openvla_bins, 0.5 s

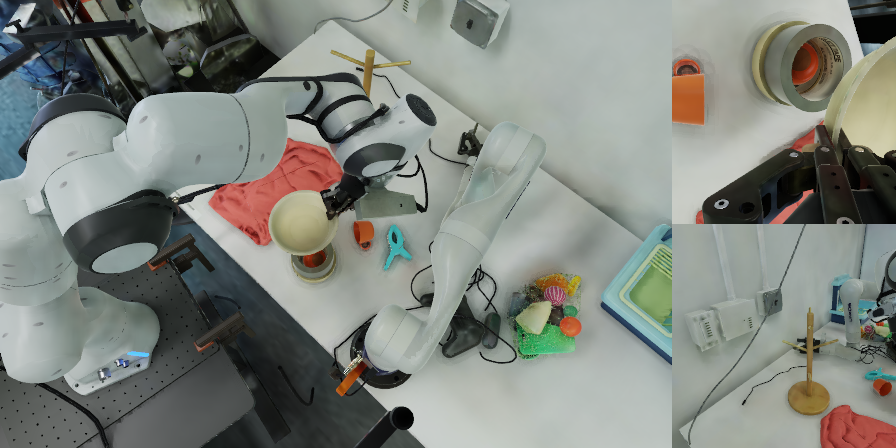R -7 -23 990, -43 49 76, -84 8 -53, 7. Camera 1093, 0 -37 -93

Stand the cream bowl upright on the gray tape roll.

131 147 161 129 122 124 0
